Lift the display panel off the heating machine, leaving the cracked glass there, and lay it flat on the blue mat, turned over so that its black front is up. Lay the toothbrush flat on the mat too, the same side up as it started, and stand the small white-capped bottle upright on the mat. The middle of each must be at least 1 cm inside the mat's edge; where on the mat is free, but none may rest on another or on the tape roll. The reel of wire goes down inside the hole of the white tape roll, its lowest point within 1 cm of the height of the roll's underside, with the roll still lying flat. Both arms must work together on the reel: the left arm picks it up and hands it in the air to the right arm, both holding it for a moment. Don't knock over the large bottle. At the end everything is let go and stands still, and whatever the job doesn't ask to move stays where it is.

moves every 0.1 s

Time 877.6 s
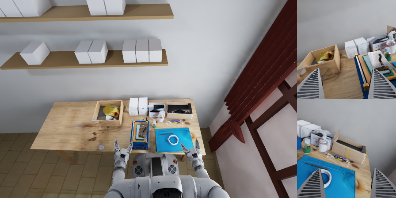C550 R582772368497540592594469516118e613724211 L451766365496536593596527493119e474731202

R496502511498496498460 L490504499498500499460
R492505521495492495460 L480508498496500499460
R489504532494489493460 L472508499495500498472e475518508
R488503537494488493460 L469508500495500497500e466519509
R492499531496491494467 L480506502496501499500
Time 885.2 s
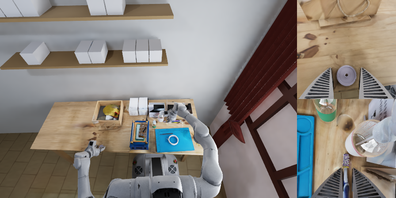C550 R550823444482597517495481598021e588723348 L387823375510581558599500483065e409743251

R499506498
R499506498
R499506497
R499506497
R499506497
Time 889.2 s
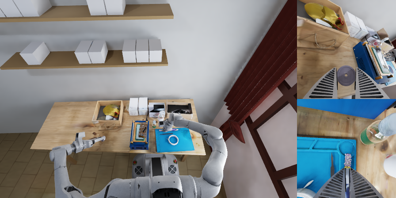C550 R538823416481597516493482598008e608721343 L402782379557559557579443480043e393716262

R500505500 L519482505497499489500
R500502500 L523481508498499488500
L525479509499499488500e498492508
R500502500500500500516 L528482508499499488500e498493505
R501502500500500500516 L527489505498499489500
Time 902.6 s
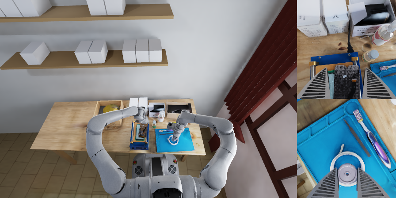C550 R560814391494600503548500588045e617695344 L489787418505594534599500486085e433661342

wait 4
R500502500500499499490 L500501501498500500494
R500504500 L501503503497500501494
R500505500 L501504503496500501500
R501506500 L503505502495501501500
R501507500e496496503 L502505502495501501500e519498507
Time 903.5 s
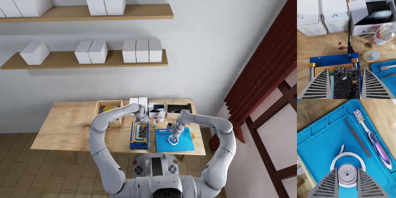C550 R560816390495600503548500588045e616695344 L489788420504596528599500487079e437662344

R501507500e496495503 L502505501496500501500e518499506
R498502504 L502503503
R499503503 L502503503498501500500
R500504501 L501506501
R500506501 L500506500
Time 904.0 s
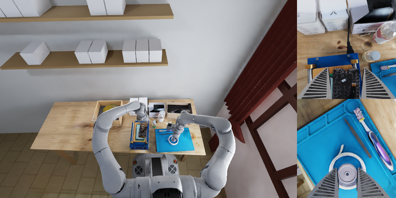C550 R559817391495600503548500588045e616694345 L490790421504597525599500486079e443662346

R501507500 L500506500
R501507499 L500506501
R501507500e496499503 L500507501
R501507501e495499503 L500507501
R499503503 L499506501
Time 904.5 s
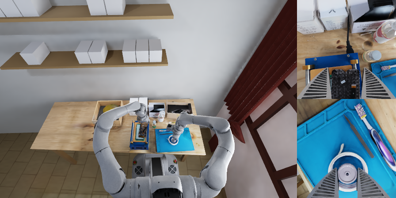C550 R559820391495600503547500588045e615694345 L490792421504597525599499486079e443664347

R499503502 L499506502
R500505500 L499507502
R500506500 L499507501
R501505499 L499506501
R501504499 L499504501
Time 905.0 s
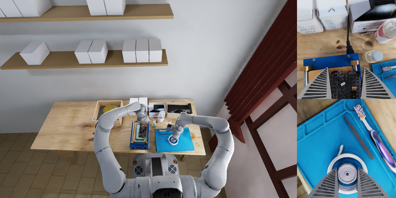C550 R559821391495600503548500588045e615695345 L490795422504597525599499486079e444665348

R501503499 L499504500
R501502500 L499504500
R501502500 L499504500
R501502500 L499504500
L499504500
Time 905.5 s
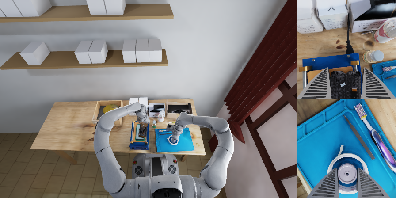C550 R559822391495600503548500588045e614695345 L490796422504597525599499486079e444666348

L499504500
L499504500
L499504500
L500500500
hold
L500500500
hold
L500500500500500500493
L499499500500500500493
R500500500500500500514 L500499499500500500484
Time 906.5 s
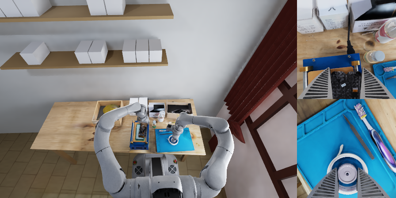C550 R559822391495600503547500588045e614695345 L490796422504597525599500486071e444666348

R500500500500500500506 L501500499500500499487
L501500499500500499490
L500500499500500500491
L500500499500500500491
hold
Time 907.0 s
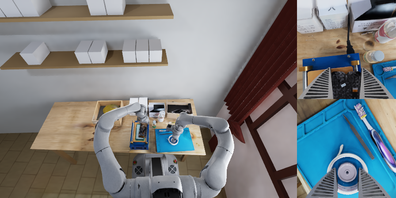C550 R559822391495600503547500588051e614695345 L490796422504597525599499486069e444666348

hold
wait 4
R500487500 L500488501
R500473500 L500477501
R501460500499502503500 L501468501500500499490
R500455501498503507500 L502465502500500497490
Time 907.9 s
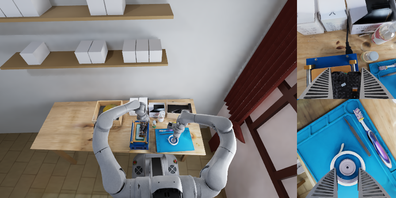C550 R560815390494600502548501588051e616691344 L491789421505597524599498486069e443662346

R501453502496506512500 L504462501501501492490
R501452504495509515500 L507460501501500487490
R498459504495510517500 L507468500500500484490
R496468504495510518500 L507478499500500483490e463509486
R494475503495510518540 L505487498500500483490e462516487
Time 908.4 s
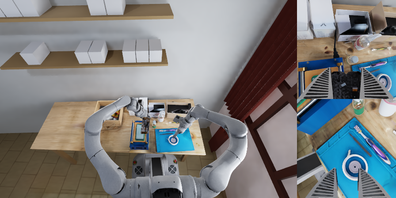C550 R559795390469595495556523580051e627686335 L496772422527593526596476485069e430659340

R492478503495510517540 L503496495499500483490
R491480502494509518525 L503498494499500483490
R488482500493509518506e511518487 L505497494499500482490
R489483500493510518500e510519487 L505497495499500482490
R491486496493510518500 L504498495499499483490
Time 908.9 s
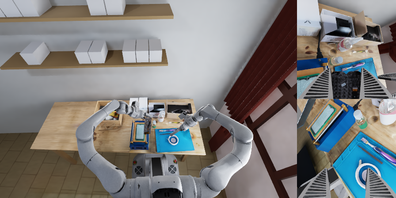C550 R554785391440579492557550565090e634692328 L501768420558578525582445484069e416668333

R489484498493510518500 L504499495499499483490
R489482500494509518500 L505498496500500483490
R489481501494509518500 L504498497500500483490
R489481501494510518500 L503499498499499483490
R489481501494510518500 L504499498499499483490
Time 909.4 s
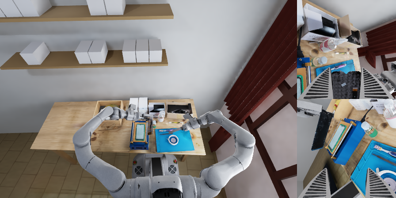C550 R549778390420559495549571551090e637698322 L505765418577558525563424483069e410676330

R489481501494509519500 L504499498499499483490e493527497
R490481502494509519500 L504499497500499483490e495528499
R490481502493509518500 L503505494498500483490
R490481501493509518500 L504503496499500483490
R490481501494509518500e504517485 L506500497499500483490
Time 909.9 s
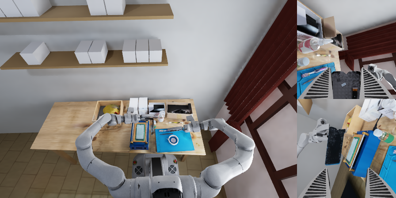C550 R544768391404529504529590534090e639705317 L509760416593528525533407482069e409689331

R486483502494510518500e503518486 L506501496499500483490
R482486500493510518500 L507500496499500483490
R477491502494507515500 L506502496499500487490
R475495504496505511500 L505503497500500491490
R475497504497504508500 L503502499500500493490
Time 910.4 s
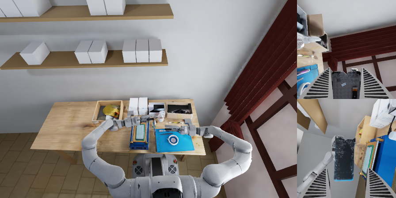C550 R534762392401506516510597523090e639712314 L511758415597505525509402482069e413699334

R480497503497504507500 L503503499500500494490
R489497502498502504500 L502503499500500497490e503511500
R491498502499501503500 L502503499500500498490
R490497503499501503500 L500505498499500498490
R490497503499502503500 L500505498
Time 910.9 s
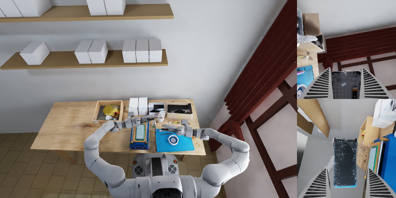C550 R528762393402501519505598519090e638714315 L512758414597498525503402482069e414703334

R491496503499502503500 L501503499500500499490
R493496503500501503500 L501502499500500498490
R493496503
R494495504500501502500 L501501500
R494494504500502503500 L501499500500500498490
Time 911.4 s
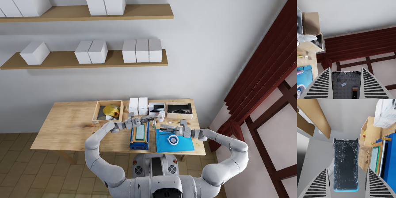C550 R525762393402499520503598518090e637716315 L512758414597497525501402482069e415704335

R494495503
R496496503
R498496503
R500495503
R500495503
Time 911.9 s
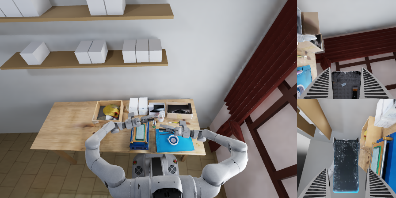C550 R524762393402498520501598518090e637716315 L513758414597495525500402482069e416704335

R500495503
R500495503
R500497503
R500498502
hold
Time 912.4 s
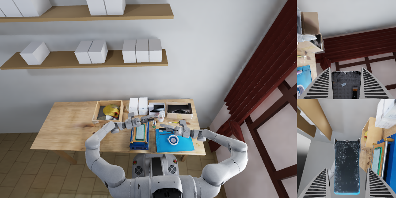C550 R524761394402497521501598518090e637716315 L513758414597495525500402482069e416705335

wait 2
R495498504499495500495
R489498507499491499495
R484498505500492499500
R484499502501495499500
R487499500
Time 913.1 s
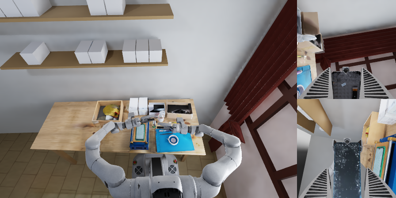C550 R519761397401497513500598518086e631717324 L513758414597495525500402482069e416705335

R492499499
R494500499
R493499500
R493499501e498506500
R494499501e498506499
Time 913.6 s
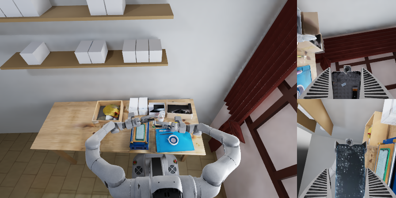C550 R515759398401497512499598520086e630718325 L513758414597495525500402482069e416705335

R495507495
R495506495
R495503497
R496502498
R498501499
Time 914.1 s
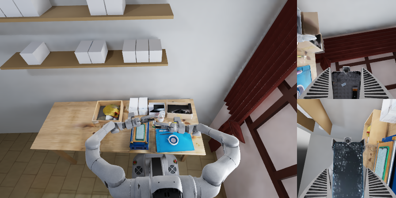C550 R514760397401498512500598519086e630719325 L513758414597495525500402482069e416705335

R499501499499500500475
R499501499499500500475
R500501498500500500488
R500500498500500500492
R499500498500499500492
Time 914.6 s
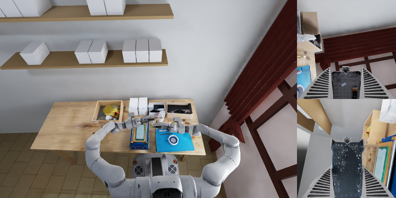C550 R514761397401498512500598518070e630719325 L513758414597495525499402482069e416705335

R499500499500499500492
hold
hold
hold
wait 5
L500500500500500500524
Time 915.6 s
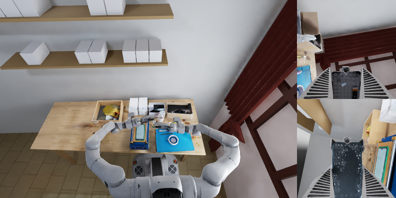C550 R513761397401498512500598518070e630719325 L513758414597495525500402482072e416705335

L500500500500500500524
L500500500500500500518
hold
hold
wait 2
R515501498500501497490 L488501497501502502500
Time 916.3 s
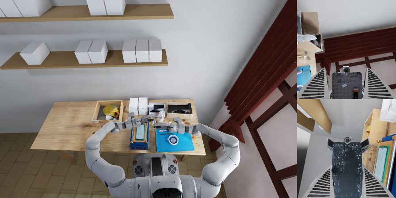C550 R514760397401498511500598518070e630719325 L512759414597496525500402482091e415704335

R530501496500501495490 L475501494502503505500
R526501498499501496490 L479499497502501504500
R526505498499501493490 L484498500503502506500
R532509496499501489490 L487501498504504509500
R536509498499502488490 L486498501504504509500
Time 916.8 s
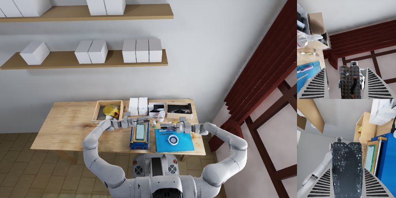C550 R528763396401511513513597518069e636713319 L504761411598506520511403477091e414700334

R535511499499503485490 L491499504505504511471
R535515498499503481490e513487479 L497501506506505514471e501485502
R523508499500502488490e508494486 L501499505504504509487e501491501
R523510498499501489490 L503500503503504509500
R528519496499502483490 L504505504505505513500
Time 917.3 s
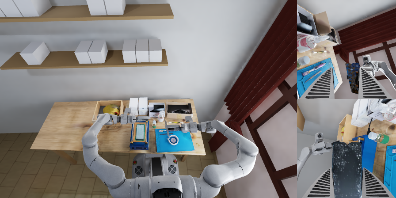C550 R540768395407533515535592517069e641708312 L502762413596522514526408470061e414694335

R533516498500502480490 L506500507507507515500
R532512499500503481490 L507500507506507515500
R531512500499503481490 L506500508506507515500
R531512499499502481490 L506501508507507515500
R531512499500502481490 L507500508507507515500
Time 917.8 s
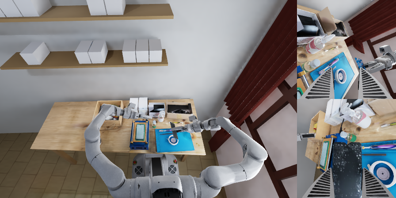C550 R558779394428567518569571514069e644702307 L504765417587548507546423456061e421684340

R531512499500502481490 L506501507507507516500
R531512499500502481490 L506501507507507516500
R531514498499502481490 L507500507507507515500
R530515496499503481490 L508500506506507515500e517485507
R530516496499502481490 L507501506506507516500
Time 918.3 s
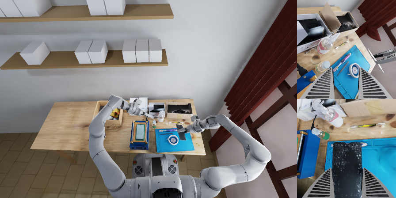C550 R575787394456587521590542511069e644700307 L506767421571570504559443442061e429675344

R529518497499502481490 L506503505506506515500
R528521497499502481490 L506502507506506515500
R514513498499502489490 L504500503504504509500
R510517497499502491490 L504500504504504508500
R515528496499502488490 L503503504504505511500
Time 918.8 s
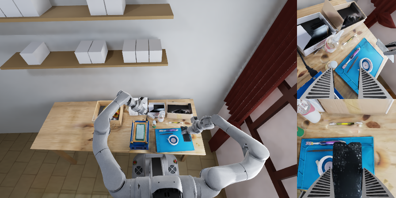C550 R586796394481596522598518508069e643699309 L508769423556583505564461433061e437670347

R512528494499501489490 L505502504504504510500
R508531493499501491490 L505504504504504510500
R506537492499501492490 L504508504504505511500e525489503
R505536491498501493490 L504508504504505510500e525489503
R504533492498500495490 L508512507506505511500
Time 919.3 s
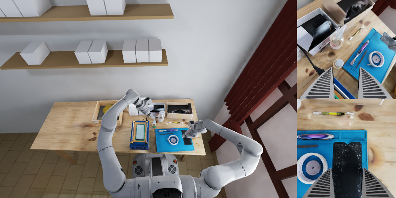C550 R590810393495597522600503507069e642702313 L509774425540591507564478427061e449667349

R504533494499500495490 L508522508507506514500
R502527494499501497490 L507528504505505512500
R501519494 L505526501503504509500
R502513496 L502522500502503507500
R502511495 L503517501502502505500
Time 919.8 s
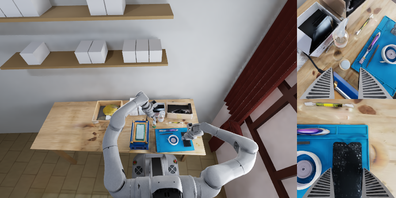C550 R590819392499597522600500507069e640704315 L511785427525596511561493421061e459669351

R502509496 L502513501501501504500
R501510496 L501511501501501503500
R501510496 L501509500501501503500
R501510496 L500508500e510499500
R501509496 L500507500500501502500e510499499
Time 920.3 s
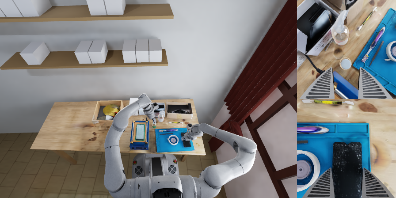C550 R590821392499597522600500507069e640705315 L511791427520597512560497420061e463671352

R501508496 L502501504
R502508496 L502502502501501501500
R502508496e499496503 L501505500501501502500
R501508496e499495504 L501504501
R500499505 L501503500
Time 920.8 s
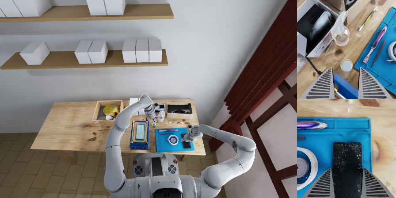C550 R590824391499598521600500507069e640704316 L512792428519597513559499419061e465672352

R501500502
R501501499
R501502498
R501502499
hold
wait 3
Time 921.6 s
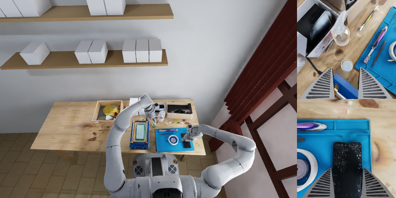C550 R591824391499598522600500506069e640704316 L512792428518597513559500419061e465672352

R500500499500500500515
R500500499500500500515
R500500500500500500512
hold
hold
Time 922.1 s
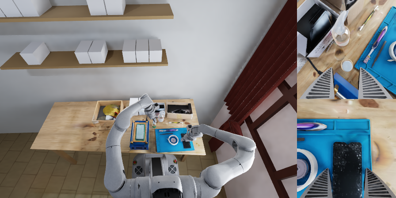C550 R591824391499598522600500506082e640704316 L512792428518597513559500419061e466672352

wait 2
R500487500 L503510500500500500493
R500473500 L506521501500500500493
R502464501 L507524502
R504460504503500500500 L506521502
R503474504 L504512501
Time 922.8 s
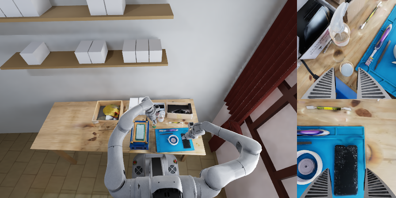C550 R592812391499597523600499506082e642700313 L514800429518597513559500419053e469678353

R505474503503500500500 L503509500
R507468503503500500500 L503510502
R509461505504500500500 L504512502
R506474504503500500500 L504508501
R506475504503500500500 L502503500
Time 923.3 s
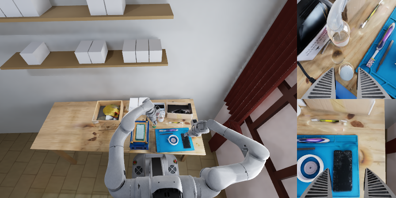C550 R595799392499596528600499506082e644698307 L515805429518597513559500419053e472681353

R506472503503500500500
R506471504504500500500
R505476502503499500500
R504483501e502492493
R504485502502500500500e501492495 L501500500500500500474
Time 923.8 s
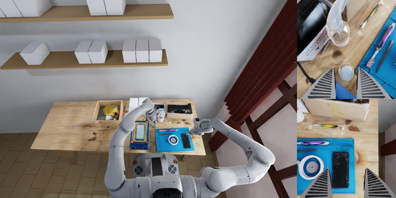C550 R597789392499595531600499506082e645697303 L515805429518597513559500419046e472681353

R502481508503500500500 L501500500500500500474
R502484505 L500500500500500500489
R502491500501500500500
R503493500
R502493500
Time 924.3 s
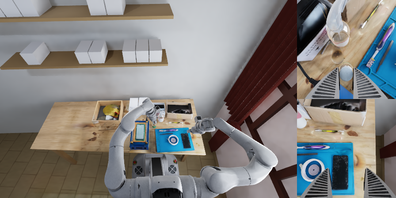C550 R598784394499594533600499506082e646695301 L515805429518597513559500419032e472681353

R502493501 L500500500500500500506
R501493501
R502493501501500500500
R501494501e500493496
R500496501e500492498
